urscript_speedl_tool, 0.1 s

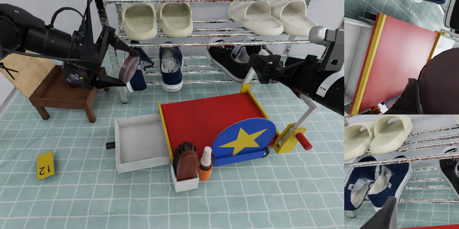R 214 260 404, -36 20 91, 92 26 30, 97. L -108 295 434, 76 58 29, 46 -80 37, 72. Camera 538, -1 72 69, 100 1 0

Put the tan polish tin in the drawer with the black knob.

speedl(in_tool([-0.009, -0.119, 0.047, 0.56, 0.20, 0.24]), a=5) # right
rq_move(4) # right
speedl(in_tool([-0.102, 0.064, 0.050, -0.33, -0.21, -0.45]), a=5) # left
rq_move(178) # left
